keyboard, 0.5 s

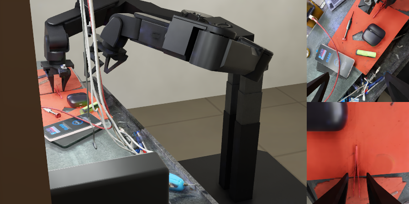R -328 617 1487, -5 100 -2, -92 -6 -38, 32. L -168 494 1323, -47 88 5, 47 20 86, 99. Base. Camera 649, 0 41 91, 100 0 0

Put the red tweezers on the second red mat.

R> f9 x1
